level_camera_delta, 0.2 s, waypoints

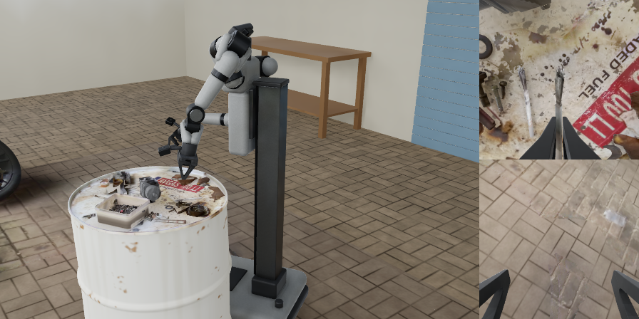R -363 881 2705, -59 68 44, 40 -24 89, 89. L -206 715 1776, -20 98 -3, -19 -1 98, 5. Base. Camera 794, 0 34 94, 100 0 0

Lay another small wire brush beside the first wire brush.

R500500500500500500499 L502510496500497501495 B500500500
